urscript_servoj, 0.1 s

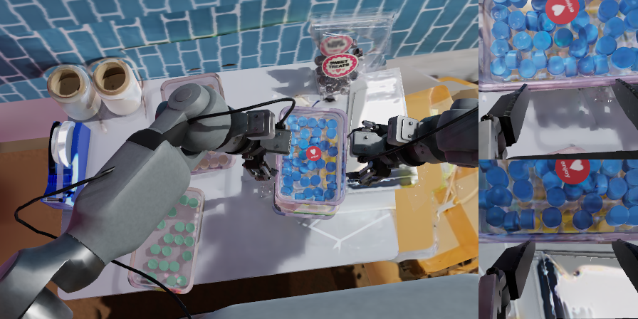R joints 10 38 -107 90 46 -2 -7, 346 -200 117, 16 40 -90, 98 -20 9, 71. L joints 40 -74 22 -77 29 21 60, 369 -67 114, -1 -43 -90, -98 18 -8, 70. Camera 110 36 1221, 22 -3 -97, -12 -99 0
servoj([0.1741, 0.6596, -1.8619, 1.5738, 0.7982, -0.0347, -0.1191]) # right
rq_move(75) # right
servoj([0.7067, -1.2959, 0.3827, -1.3424, 0.5097, 0.3653, 1.0539]) # left
rq_move(77) # left

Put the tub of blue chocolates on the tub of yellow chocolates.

servoj([0.1608, 0.6769, -1.8546, 1.5618, 0.8010, -0.0179, -0.1151]) # right
rq_move(78) # right
servoj([0.7079, -1.3070, 0.3846, -1.3293, 0.5064, 0.3512, 1.0459]) # left
rq_move(78) # left
